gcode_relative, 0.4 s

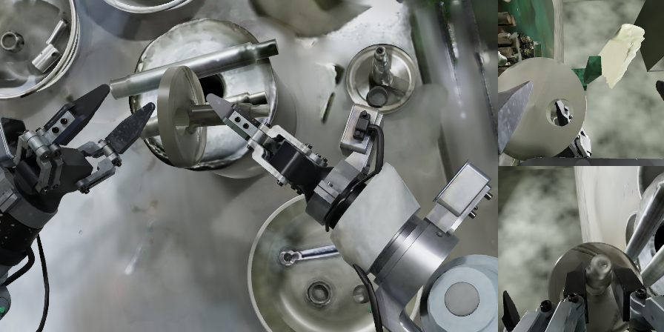R 411 -44 306, 61 79 -9, -5 -8 -100, 21. L 411 23 359, 68 -73 4, -5 1 100, 101. Camera 300 -194 880, 9 21 -97, 2 -98 -21

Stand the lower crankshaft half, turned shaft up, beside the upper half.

T1 G91 G1 X0.0 Y0.1 Z0.5 A-0.1 B0.0 C0.3 S0.0
T2 G91 G1 X-0.4 Y0.1 Z0.7
